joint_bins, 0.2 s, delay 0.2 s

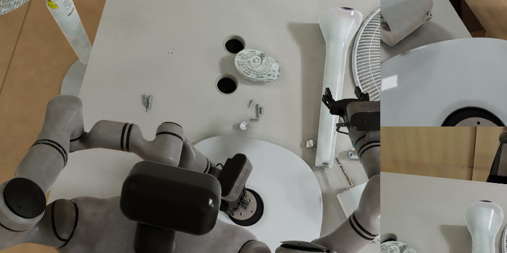R joints 9 113 -47 -115 -130 -88 149, 421 -330 220, 79 20 -58, 25 -97 1, 64. L joints -55 -118 140 92 119 58 -158, 140 -161 85, -17 -59 -79, -96 28 0, 6. Camera -5 -60 1253, 26 5 -97, 21 -98 0

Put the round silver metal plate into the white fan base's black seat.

128 128 128 128 128 128 128 255 123 129 135 124 125 119 124 0
